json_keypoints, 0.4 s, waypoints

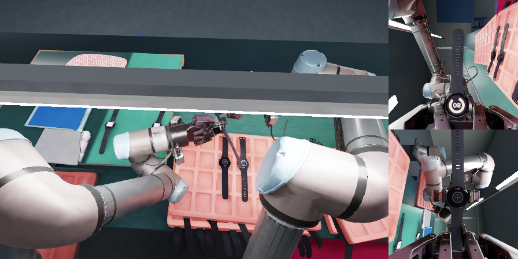R 579 -114 311, -29 96 0, 0 0 100, 19. L 515 -126 312, 30 -96 0, 0 0 -100, 43. Camera 118 -58 899, 54 3 -84, 5 -100 0
{"right": {"points": [613.7, -228.7, 311.4, 578.6, -113.9, 291.7, 578.8, -113.8, 330.3]}, "left": {"points": [480.0, -11.3, 312.2, 515.4, -125.9, 280.8, 515.5, -125.9, 343.5]}}

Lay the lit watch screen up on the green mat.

{"right": {"points": [614.5, -274.9, 315.3, 583.2, -164.2, 271.9, 582.6, -156.6, 325.0]}, "left": {"points": [500.7, 17.5, 312.9, 532.7, -95.3, 285.0, 533.1, -98.5, 307.6]}}
